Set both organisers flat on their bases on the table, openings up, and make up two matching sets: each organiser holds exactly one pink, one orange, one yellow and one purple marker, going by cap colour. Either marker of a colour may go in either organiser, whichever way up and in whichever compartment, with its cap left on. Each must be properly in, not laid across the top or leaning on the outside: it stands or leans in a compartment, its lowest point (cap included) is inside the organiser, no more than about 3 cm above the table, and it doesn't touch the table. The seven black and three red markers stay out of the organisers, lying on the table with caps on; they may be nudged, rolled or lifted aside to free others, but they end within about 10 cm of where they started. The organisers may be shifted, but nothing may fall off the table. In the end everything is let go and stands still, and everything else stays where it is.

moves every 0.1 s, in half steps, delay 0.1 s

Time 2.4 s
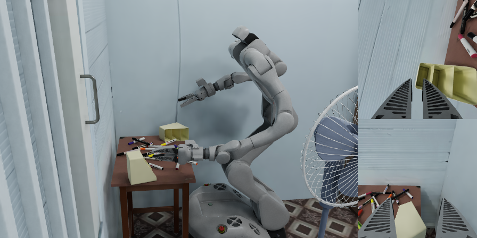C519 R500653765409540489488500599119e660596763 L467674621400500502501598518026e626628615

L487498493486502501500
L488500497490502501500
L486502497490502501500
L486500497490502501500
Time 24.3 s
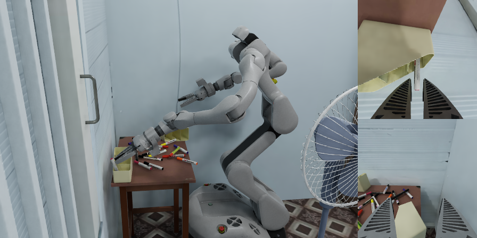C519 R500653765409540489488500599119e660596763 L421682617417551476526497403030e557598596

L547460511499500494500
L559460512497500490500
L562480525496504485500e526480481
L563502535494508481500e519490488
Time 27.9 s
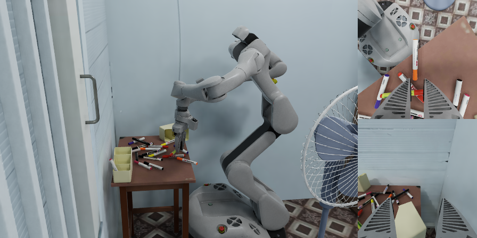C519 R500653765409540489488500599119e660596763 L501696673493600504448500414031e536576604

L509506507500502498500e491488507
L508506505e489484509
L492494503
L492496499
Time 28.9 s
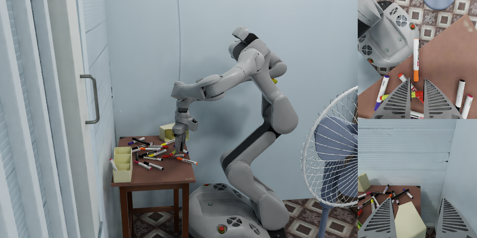C519 R500653765409540489488500599119e660596763 L501701674494600503448499415031e534576606

L506548505
L508536503
L506526503
L506516503
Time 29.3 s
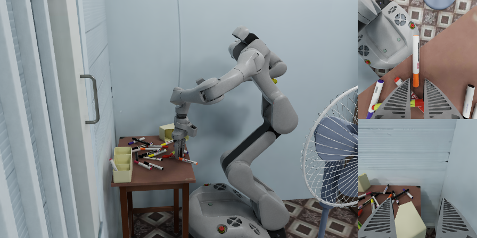C519 R500653765409540489488500599119e660596763 L501707674494600503448499415031e533580609

L506512501
L504506500500500500477
L504504500500500500477
L504502500500500500490
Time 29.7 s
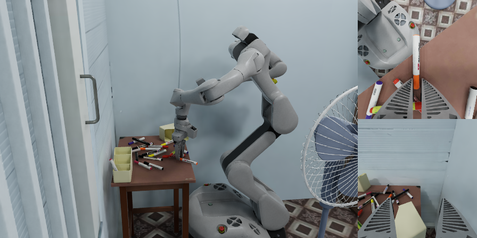C519 R500653765409540489488500599119e660596763 L501709674494600503448499415015e533581609

hold
L491488491502500502500
L478474482502498504500
L451454467505494513504
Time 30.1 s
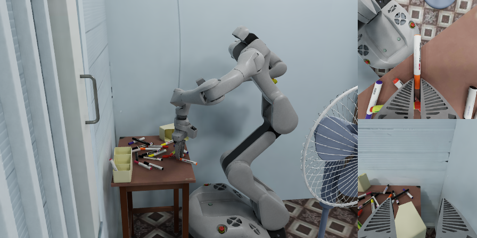C519 R500653765409540489488500599119e660596763 L499707673493600503448499414013e535580607

L434442457506490519500
L422438443506488523500
L414438443508488523500
L412438442507490525500
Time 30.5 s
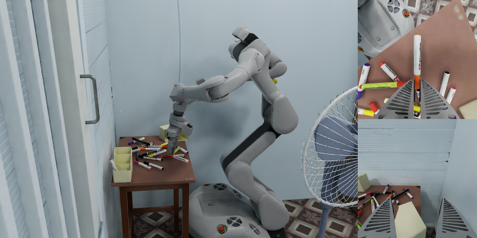C519 R500653765409540489488500599119e660596763 L484696664478597507454497411013e542574599

L409438444507490525500
L411436446509488527500
L409434446511488529500e558492464
L413436447511488531500e560498466
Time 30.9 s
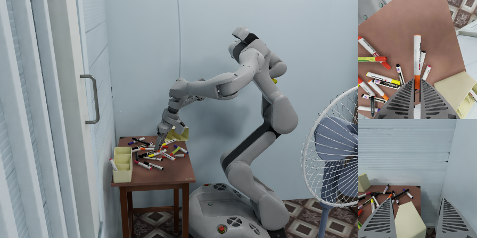C519 R500653765409540489488500599119e660596763 L463681654458590511462494408012e551570591

L425450446511490529500
L425446450513490532500
L421438449515488534500
L429442452514488536500
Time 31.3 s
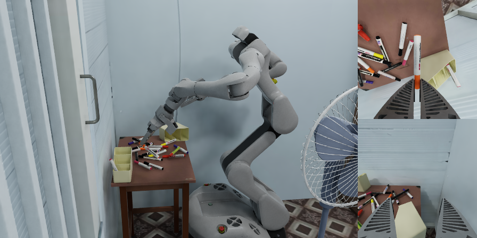C519 R500653765409540489488500599119e660596763 L449671645440579514469494405012e561569587

L432446455514490536500
L442452460514490536500
L446452460514490536500
L454460463516490536500
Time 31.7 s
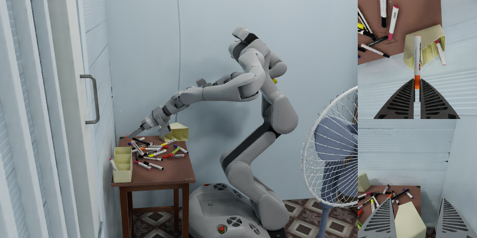C519 R500653765409540489488500599119e660596763 L435659637421559517476496403012e568569584

L460466464516490536500e518536500
L467474468517490534500e510546501
L479492474517492532500
L480492478517492532500
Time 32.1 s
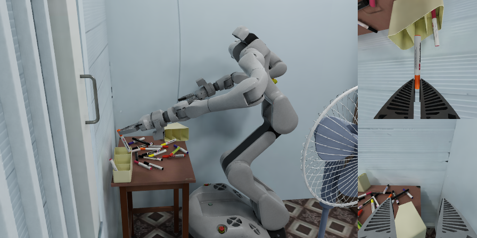C519 R500653765409540489488500599119e660596763 L425649630407534516483501401012e571576584

L480486478517492534500
L479494490512496523500
L478504498507498511500
L478500502
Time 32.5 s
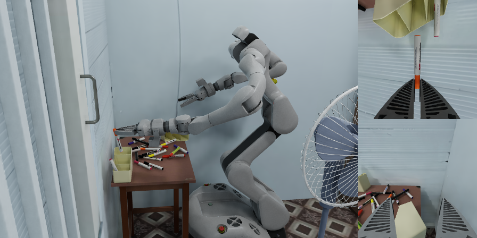C519 R500653765409540489488500599119e660596763 L420647626402514514487507401012e568586587

L480498502
L482496500502500502500
L484498498
L486496499502500502500
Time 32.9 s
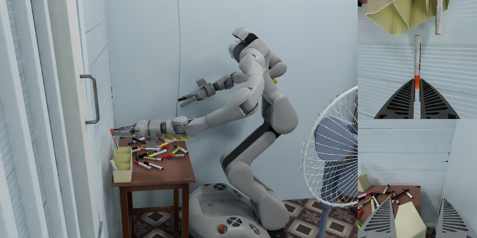C519 R500653765409540489488500599119e660596763 L418647627402513514486508401012e566588588

L486494499e497516506
L486494499502498504500e497516506
L496516504
L498510502
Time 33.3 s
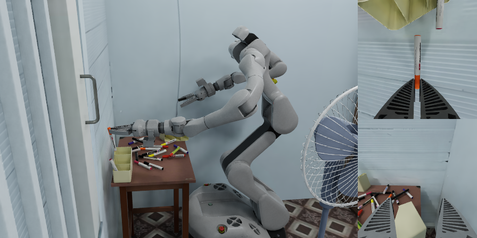C519 R500653765409540489488500599119e660596763 L415646626402511514487508401012e565590589

hold
hold
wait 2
L506520501498502498500
L512542501496502496500
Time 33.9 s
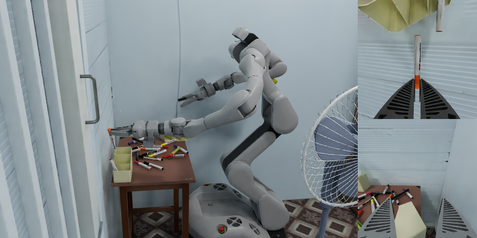C519 R500653765409540489488500599119e660596763 L415647626402511514487508401012e565592590

L518566504
L517574506
L511554507
L511554507
